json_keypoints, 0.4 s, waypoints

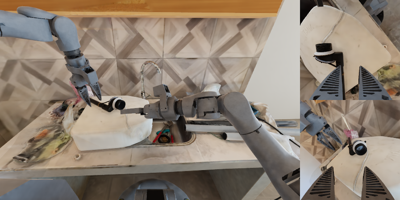R 235 120 223, 43 81 -39, 67 -58 -47, 88. L 308 319 239, 19 -3 -98, -77 61 -17, 51. Base. Camera -235 25 560, 86 0 -50, 1 -100 0
{"right": {"points": [182.8, 23.0, 270.2, 198.5, 151.8, 248.1, 270.7, 88.9, 197.6]}, "left": {"points": [284.4, 322.3, 356.7, 280.4, 340.6, 233.0, 335.3, 297.5, 245.1]}, "base": [0.0, 0.0, 0.000]}

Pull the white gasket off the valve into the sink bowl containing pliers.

{"right": {"points": [183.0, 22.9, 270.2, 199.0, 151.5, 247.8, 270.7, 88.8, 197.7]}, "left": {"points": [284.6, 322.1, 356.7, 280.5, 340.7, 233.0, 335.7, 297.5, 245.1]}, "base": [19.0, 2.0, 0.000]}
